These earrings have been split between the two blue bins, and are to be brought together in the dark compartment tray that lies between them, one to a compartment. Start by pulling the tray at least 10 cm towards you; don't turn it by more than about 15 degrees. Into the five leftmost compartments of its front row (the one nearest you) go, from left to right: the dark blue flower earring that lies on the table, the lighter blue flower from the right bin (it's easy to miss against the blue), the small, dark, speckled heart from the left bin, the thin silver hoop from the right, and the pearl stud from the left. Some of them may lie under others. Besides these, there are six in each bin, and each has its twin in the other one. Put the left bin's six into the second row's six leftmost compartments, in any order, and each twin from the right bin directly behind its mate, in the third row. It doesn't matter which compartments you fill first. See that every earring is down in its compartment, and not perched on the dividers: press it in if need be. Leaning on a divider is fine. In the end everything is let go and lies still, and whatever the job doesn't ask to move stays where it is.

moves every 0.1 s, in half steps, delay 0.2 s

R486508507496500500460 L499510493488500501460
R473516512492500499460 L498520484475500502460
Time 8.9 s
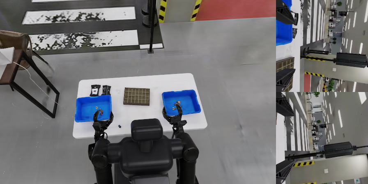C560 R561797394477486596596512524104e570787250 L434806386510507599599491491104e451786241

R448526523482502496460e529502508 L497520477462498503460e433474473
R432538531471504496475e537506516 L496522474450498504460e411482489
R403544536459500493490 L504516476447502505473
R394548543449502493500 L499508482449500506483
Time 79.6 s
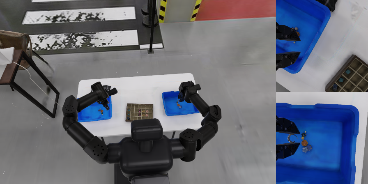C560 R595840421500600500517500401023e615756340 L428835400502600500556499417028e399731340

R496490498 L409548508500508504500
R500494500 L430550504
L464542502
L483534499
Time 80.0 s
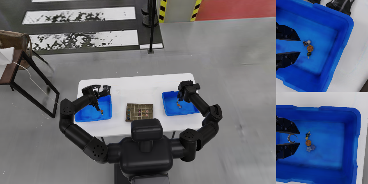C560 R593837420500600500517500401023e615755339 L408843402500600500547500412028e395732336

L499518502
L497506501
Le497510497
Le497510497
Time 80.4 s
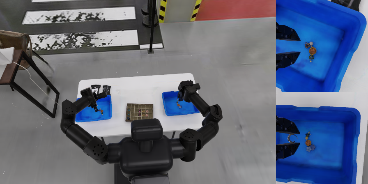C560 R593837420500600500517500401023e615755339 L405849402500600499547499412028e396735336

hold
hold
hold
hold
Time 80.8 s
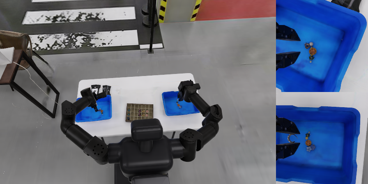C560 R593837420500600500517500401023e615755339 L405849402500600499547500412028e396736336

hold
hold
hold
R484498493500496500500 L504508502
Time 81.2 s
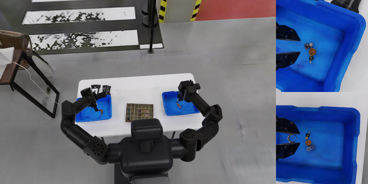C560 R593837420500600500517500401023e615755339 L405849403500600500547500412028e396736336

R467496485500490500500 L507518503
R435496474500478500500 L510530507
R414496462500470500500 L512536507
R389498453500458500500 L507532505
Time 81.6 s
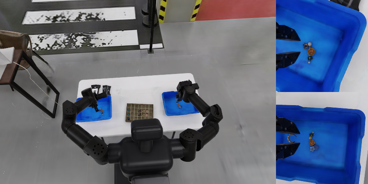C560 R589835419500600501522501402023e616755339 L406851403499600499547500412028e397737337

R381500448498448499500 L502524501
R371502445497440501500 L499518502
R371502450500438500500 L501514503
R375510451500436500500e468500532 L501510503
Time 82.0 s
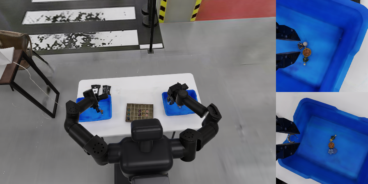C560 R567834409500600500551500414023e614756340 L407857403499600499547500412028e400741339

R374516449499434502500e459498539 L501510503
R379522451500436500500 L501508503
R379528451500438500500 L499508502
R380532449500444500500 L499504502
